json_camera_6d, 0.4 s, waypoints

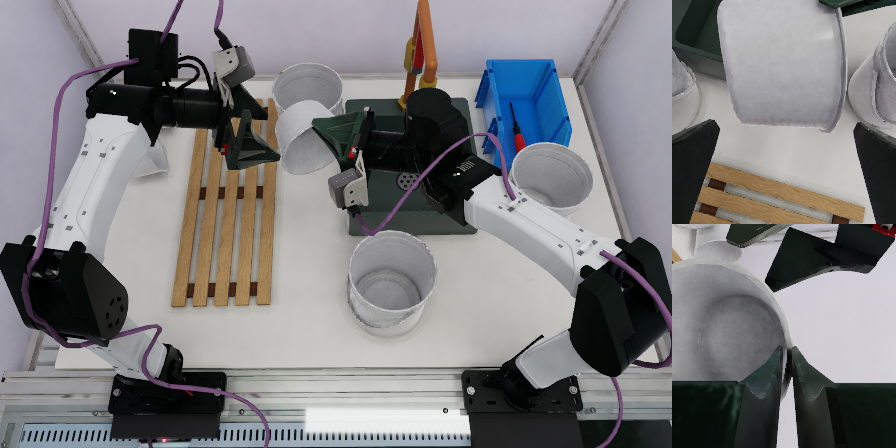R -27 -147 785, -96 -13 23, -11 -61 -79, 5. L -108 -144 812, 91 -3 42, 27 80 -54, 87. Camera 943, -1 -48 -88
{"right": {"position": [-0.027, -0.147, 0.785], "rotation": [-0.246, 0.782, -0.573, -0.106, -0.609, -0.786], "gripper": 0.005}, "left": {"position": [-0.108, -0.144, 0.812], "rotation": [0.318, -0.605, -0.729, 0.273, 0.795, -0.541], "gripper": 0.087}}

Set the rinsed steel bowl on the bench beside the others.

{"right": {"position": [-0.027, -0.147, 0.785], "rotation": [-0.246, 0.782, -0.573, -0.106, -0.609, -0.786], "gripper": 0.000}, "left": {"position": [-0.093, -0.149, 0.822], "rotation": [0.321, -0.597, -0.736, 0.277, 0.802, -0.529], "gripper": 0.087}}
